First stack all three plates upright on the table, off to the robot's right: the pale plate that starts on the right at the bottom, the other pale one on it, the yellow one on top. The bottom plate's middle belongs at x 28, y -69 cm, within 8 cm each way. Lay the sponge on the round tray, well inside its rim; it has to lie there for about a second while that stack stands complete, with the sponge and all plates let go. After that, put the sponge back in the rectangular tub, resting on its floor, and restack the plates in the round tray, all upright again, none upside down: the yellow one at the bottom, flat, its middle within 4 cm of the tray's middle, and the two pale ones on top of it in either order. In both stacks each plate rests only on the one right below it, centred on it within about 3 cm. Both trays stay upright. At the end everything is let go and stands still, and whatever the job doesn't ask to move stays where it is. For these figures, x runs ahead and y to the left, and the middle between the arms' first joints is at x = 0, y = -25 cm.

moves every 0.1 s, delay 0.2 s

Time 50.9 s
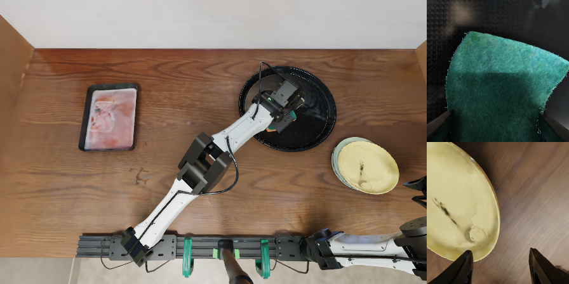C571 R639670269483597515552522417042 L559695340543586529560498420054

L499500500500500500487
L498493500
L497485499
L489476498
L482467497
L485468496
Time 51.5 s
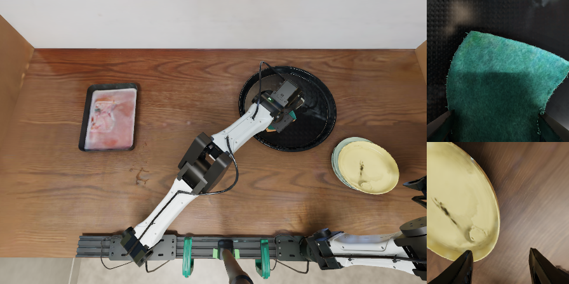C571 R639670269483597515552522417042 L559695340542586529559498420054

L489469500
L493474502
L493478500
L494478500
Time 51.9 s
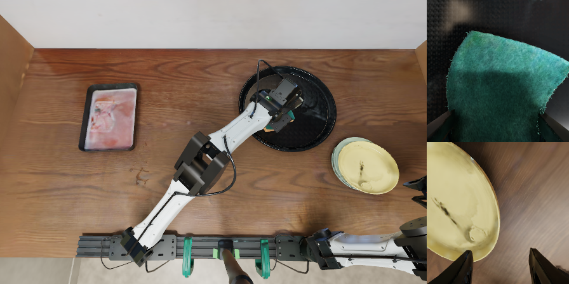C571 R639670269483597515552522417042 L557692338542587528559498419054

L494478500
L497476502
L498481502
L499491500
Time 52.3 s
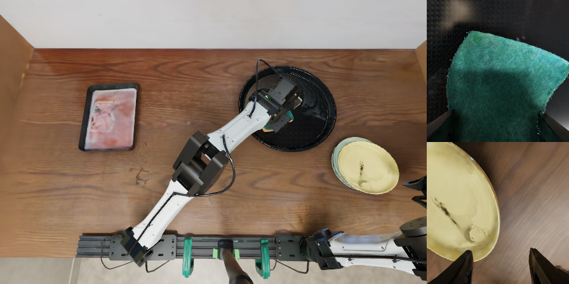C571 R639670269483597515552522417042 L556690338542587528559498419054

L499502499
L499507499
L500506499
L500506499
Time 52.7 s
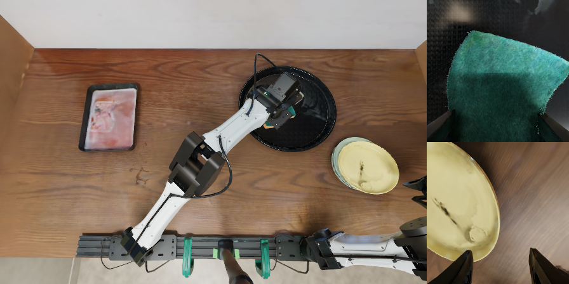C571 R639670269483597515552522417042 L555685339543585529559498419053

L500506499
L500506499
L499506499
L500505499
L500505499
L500504500
L500504500
L487500500499497501490
L474497501499494501490
L452487502500489500490
L439464509504484497490
L429451512506481496490
L423456512506479496490
